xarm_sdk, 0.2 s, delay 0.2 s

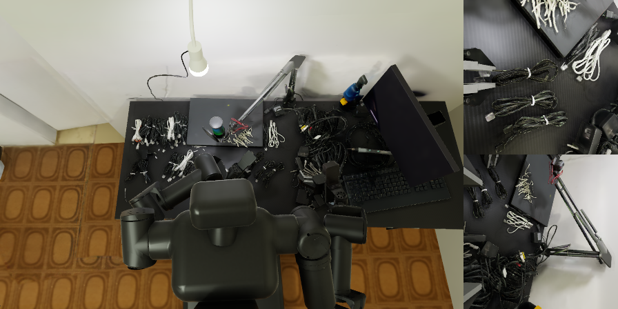R 256 -335 257, 79 20 -58, 26 -97 1, 107. L 301 -90 43, 32 -39 -86, -77 -63 0, 16. Camera -32 -32 1389, 29 0 -96, -4 -100 -1
right.set_servo_cartesian([255.5, -335.3, 257.1, 178.6, -54.2, 16.0])
right.set_gripper_position(850)
left.set_servo_cartesian([300.6, -89.9, 42.9, 179.8, -30.3, -50.6])
left.set_gripper_position(128)

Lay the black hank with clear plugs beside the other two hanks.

left.set_servo_cartesian([300.2, -93.7, 24.3, 180.1, -29.5, -50.9])
left.set_gripper_position(248)
